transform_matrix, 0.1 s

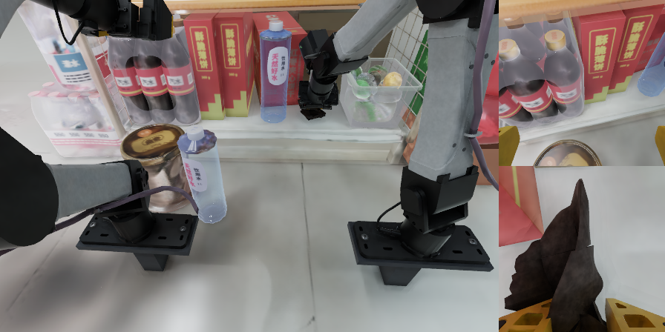R 431 -120 35, 64 -4 -76, -6 -100 0, 28. L 235 246 295, 85 -18 -50, -21 -98 0, 93. Camera -264 5 410, 74 8 -67, 8 -100 -4
right matrix: 0.762 -0.059 0.645 0.431 -0.042 -0.998 -0.041 -0.120 0.646 0.004 -0.763 0.035; gripper: 0.028
left matrix: 0.489 -0.206 0.848 0.235 -0.106 -0.978 -0.177 0.246 0.866 -0.003 -0.500 0.295; gripper: 0.093

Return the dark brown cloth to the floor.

right matrix: 0.800 -0.047 0.598 0.420 -0.030 -0.999 -0.039 -0.122 0.599 0.013 -0.801 0.014; gripper: 0.000
left gripper: 0.094
